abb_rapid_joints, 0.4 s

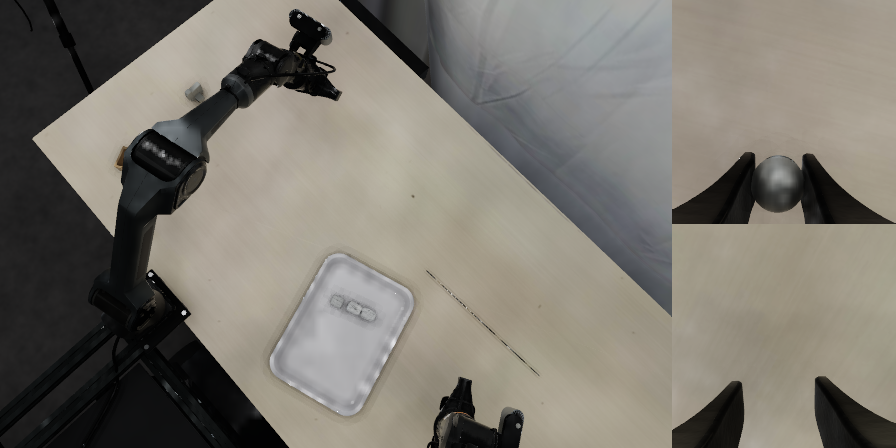R joints 21 97 -53 -7 52 84, 269 -228 96, 6 -9 -99, -86 -51 0, 39. L joints 13 132 -106 -4 37 4, 555 429 81, 50 12 -85, 22 -97 0, 24. Camera 221 10 1023, 15 17 -97, 73 -68 0
T_ROB_R: MoveAbsJ [21.1,97.0,-53.3,-6.7,51.7,83.8], vmax, fine, tool0;
T_ROB_R: g_MoveTo 38.8;
T_ROB_L: MoveAbsJ [13.1,131.5,-105.5,-3.5,37.5,4.2], vmax, fine, tool0;
T_ROB_L: g_MoveTo 24.3;

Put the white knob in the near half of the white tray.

T_ROB_R: g_MoveTo 39.2;
T_ROB_L: MoveAbsJ [8.1,120.3,-85.6,-4.5,28.0,5.2], vmax, fine, tool0;
T_ROB_L: g_MoveTo 0.0;
